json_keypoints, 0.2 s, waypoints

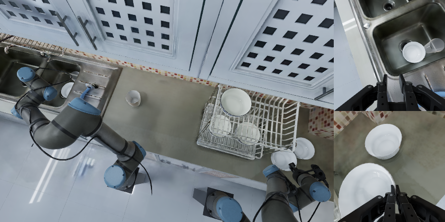R 310 -677 100, 43 -16 -89, -69 -69 -21, 5. L 363 939 154, 3 29 -96, 93 -37 -8, 31. Camera 62 36 1261, 33 9 -94, 26 -97 0
{"right": {"points": [258.9, -657.0, 206.2, 319.1, -668.1, 102.2, 301.9, -685.3, 97.1]}, "left": {"points": [359.3, 903.9, 269.0, 386.5, 929.2, 152.2, 339.7, 947.8, 156.2]}}

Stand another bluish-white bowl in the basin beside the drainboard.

{"right": {"points": [236.9, -666.9, 224.7, 297.3, -674.2, 120.8, 284.8, -689.3, 116.6]}, "left": {"points": [359.0, 904.3, 269.7, 386.7, 929.6, 153.0, 339.7, 948.2, 156.9]}}
